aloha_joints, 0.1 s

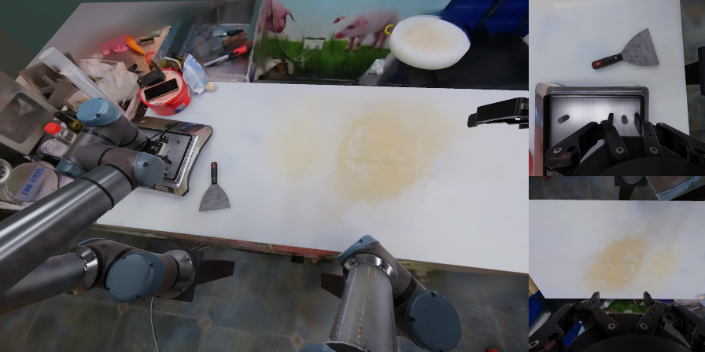R joints 46 -126 111 -95 -70 -41, 379 -408 414, 48 1 -88, -1 100 1, 88. L joints 83 -104 135 -122 -89 -91, 354 447 112, 2 2 -100, -100 9 -2, 45. Camera 78 -10 752, 39 11 -91, 12 -99 -7
[1.442, -1.811, 2.356, -2.136, -1.553, -1.593, 0.51, 0.795, -2.199, 1.933, -1.656, -1.224, -0.709, 1.00]

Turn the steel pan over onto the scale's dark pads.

[1.442, -1.811, 2.356, -2.136, -1.553, -1.589, 0.05, 0.852, -2.196, 1.929, -1.634, -1.214, -0.650, 0.57]
